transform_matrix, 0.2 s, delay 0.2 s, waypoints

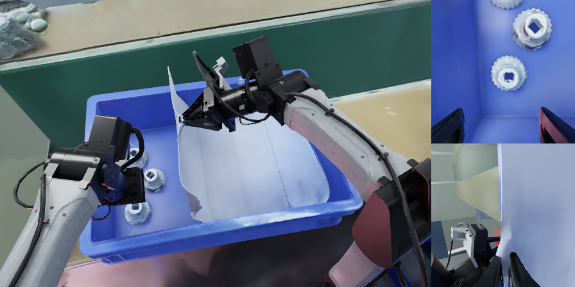R 381 -4 263, 19 88 -44, -5 -44 -90, 9. L 295 163 166, 28 5 -96, -8 -99 -7, 63. Camera 4 26 788, 50 -12 -86, -24 -97 0
right matrix: 0.980 -0.050 0.191 0.381 -0.193 -0.443 0.876 -0.004 0.041 -0.895 -0.443 0.263; gripper: 0.009
left matrix: 0.957 -0.084 0.277 0.295 -0.101 -0.994 0.046 0.163 0.272 -0.072 -0.960 0.166; gripper: 0.063

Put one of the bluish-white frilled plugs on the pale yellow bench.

right matrix: 0.979 -0.051 0.198 0.381 -0.199 -0.444 0.873 -0.004 0.043 -0.894 -0.445 0.263; gripper: 0.000
left matrix: 0.966 -0.071 0.247 0.292 -0.090 -0.994 0.068 0.160 0.241 -0.088 -0.966 0.119; gripper: 0.062
